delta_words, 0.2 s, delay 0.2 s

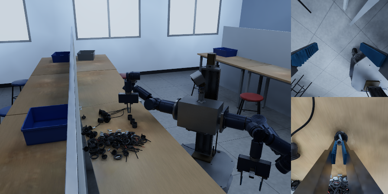R -136 794 1826, 1 100 0, 100 -1 -5, 11. L 579 910 1070, -4 99 -10, -87 2 49, 92. Base. Head -58 32. Camera 871, 0 34 94, 100 0 0

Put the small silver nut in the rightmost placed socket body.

R right 1 down 1 away 3 ccw 1 tipleft 1 close 5 L right 0 tipaway 0 B500500500 E501499
